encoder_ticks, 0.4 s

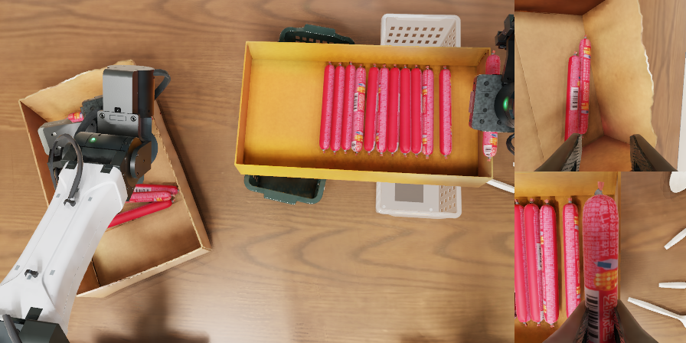R joints 0 97 86 -58 0 2, 388 -259 202, 36 -1 -93, -6 -100 -1, 16. L joints -7 94 62 -29 -36 -105, 389 309 150, 45 55 -71, 79 13 60, 31. Camera 144 -3 875, 21 9 -97, 2 -100 -9
2052,3154,3025,1387,2043,2073,16,1970,3115,2754,1717,1642,849,31

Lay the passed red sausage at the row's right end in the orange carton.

2075,3251,3026,1426,2051,2099,10,2055,3274,2909,1591,1771,935,25
